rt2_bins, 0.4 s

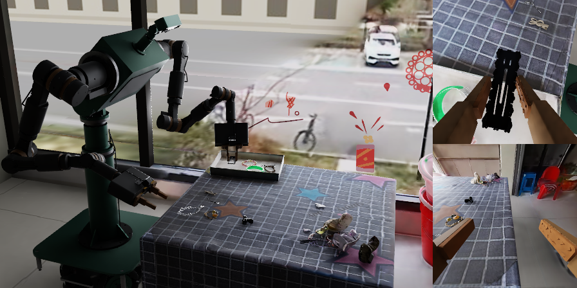R 350 -433 129, 93 -1 -37, -1 -100 1, 72. L 423 103 87, 22 -53 -82, -93 -37 -1, 27. Camera 1005 -1675 832, -32 88 -34, 94 34 0

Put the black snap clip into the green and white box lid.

0 128 128 128 128 128 128 0 107 212 126 127 128 138 249
